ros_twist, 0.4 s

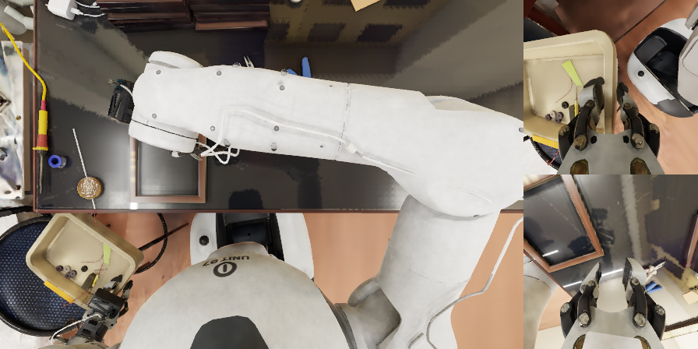R 402 52 101, 18 12 -98, 91 -41 12, 39. L 11 337 -83, 59 -27 -76, -64 -73 -23, 20. Camera 267 -55 656, -1 -4 -100, -13 -99 4

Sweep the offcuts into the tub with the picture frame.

right_twist: {linear: {x: 0.034, y: -0.097, z: 0.046}, angular: {x: 0.27, y: 0.15, z: -0.31}}
right_gripper: {position: 0.040}
left_twist: {linear: {x: 0.052, y: 0.129, z: 0.001}, angular: {x: 0.00, y: 0.00, z: 0.78}}
left_gripper: {position: 0.000}
